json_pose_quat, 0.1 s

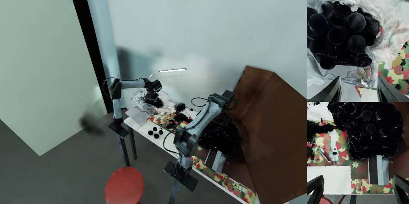R 279 -351 326, 49 1 -87, 1 -100 -1, 98. L 358 191 189, 41 12 -90, 16 -99 -5, 50. Camera -382 -388 881, 63 49 -61, 62 -79 0
{"right": {"position": [0.279, -0.351, 0.326], "rotation": [0.006, -0.967, -0.002, -0.255], "gripper": 0.098}, "left": {"position": [0.358, 0.191, 0.189], "rotation": [0.044, -0.973, -0.072, -0.216], "gripper": 0.050}}

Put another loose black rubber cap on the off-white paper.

{"left": {"position": [0.401, 0.240, 0.188], "rotation": [0.067, -0.972, -0.115, -0.192], "gripper": 0.051}}
